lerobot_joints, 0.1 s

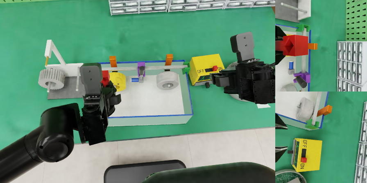R joints -34 -67 39 -120 -114 48 -55, 465 -258 245, 57 9 -82, 16 -99 0, 32. L joints -33 55 -54 -133 96 22 70, 460 133 259, 79 -9 -61, -7 -100 5, 18. Camera 151 58 862, 41 -4 -91, -10 -99 0
{"right_j1.pos": -33.5, "right_j2.pos": -67.0, "right_j3.pos": 39.0, "right_j4.pos": -119.8, "right_j5.pos": -113.9, "right_j6.pos": 48.2, "right_j7.pos": -54.6, "right_grip.pos": 30, "left_j1.pos": -33.2, "left_j2.pos": 55.4, "left_j3.pos": -54.2, "left_j4.pos": -132.6, "left_j5.pos": 96.1, "left_j6.pos": 22.4, "left_j7.pos": 70.1, "left_grip.pos": 17}

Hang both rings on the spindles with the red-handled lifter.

{"right_j1.pos": -33.5, "right_j2.pos": -67.0, "right_j3.pos": 39.0, "right_j4.pos": -119.8, "right_j5.pos": -113.9, "right_j6.pos": 48.2, "right_j7.pos": -54.6, "right_grip.pos": 30, "left_j1.pos": -32.5, "left_j2.pos": 59.5, "left_j3.pos": -52.8, "left_j4.pos": -132.7, "left_j5.pos": 96.8, "left_j6.pos": 21.9, "left_j7.pos": 66.9, "left_grip.pos": 0}
